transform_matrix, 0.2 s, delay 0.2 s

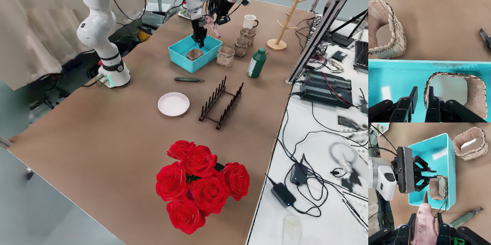R 483 -213 357, -50 27 -82, 80 -22 -56, 34. L 377 -83 128, 31 -7 -95, -24 -97 -1, 20. Camera 826 -1098 776, -30 50 -81, 87 49 -2
right matrix: 0.332 0.798 -0.503 0.483 0.938 -0.219 0.270 -0.213 0.105 -0.561 -0.821 0.357; gripper: 0.034
left matrix: 0.920 -0.241 0.310 0.377 -0.231 -0.970 -0.069 -0.083 0.317 -0.008 -0.948 0.128; gripper: 0.020

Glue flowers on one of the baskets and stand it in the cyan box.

right matrix: 0.331 0.800 -0.501 0.483 0.938 -0.219 0.271 -0.214 0.107 -0.559 -0.822 0.358; gripper: 0.000
left matrix: 0.932 -0.210 0.295 0.391 -0.203 -0.978 -0.057 -0.068 0.300 -0.007 -0.954 0.177
